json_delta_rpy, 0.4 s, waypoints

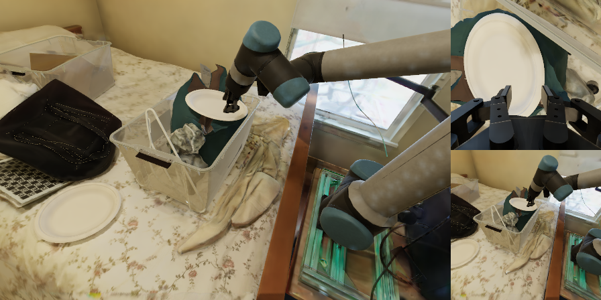R 479 -52 355, 40 -34 -85, -45 74 -51, 40. Camera 217 562 715, 29 -70 -65, -90 -44 8

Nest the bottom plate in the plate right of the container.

{"arm": {"position": {"x": -7.7, "y": 9.4, "z": -0.9}, "rotation": {"roll": -0.2, "pitch": -0.3, "yaw": -0.7}}}
